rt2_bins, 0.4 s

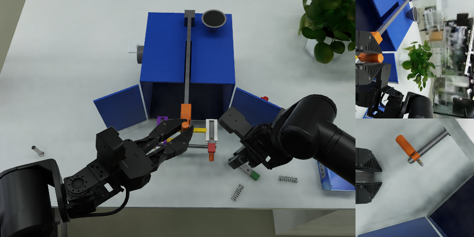R 466 -156 17, 16 19 -97, 74 -67 0, 19. L 433 1 295, 66 -70 -27, -73 -68 0, 16. Camera 159 4 871, 46 2 -89, 1 -100 -1

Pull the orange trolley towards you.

0 128 127 127 127 128 127 224 129 129 127 128 128 129 255
